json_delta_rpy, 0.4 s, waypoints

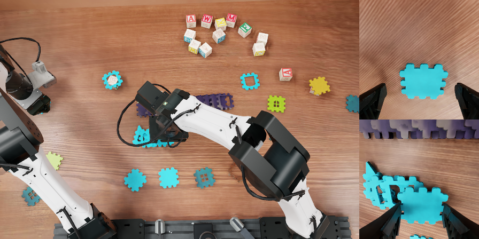R 263 98 28, -3 20 -98, 6 -98 -20, 52. L 385 493 20, 0 1 -100, -66 -75 0, 79. Camera 34 33 887, 31 2 -95, -2 -100 -3

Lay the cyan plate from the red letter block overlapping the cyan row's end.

{"right": {"position": {"x": 6.2, "y": 7.3, "z": 1.8}, "rotation": {"roll": 1.1, "pitch": -0.4, "yaw": -0.1}, "grip": 0.51}, "left": {"position": {"x": -4.5, "y": -2.7, "z": -8.9}, "rotation": {"roll": -0.5, "pitch": 0.8, "yaw": -0.5}, "grip": 0.84}}
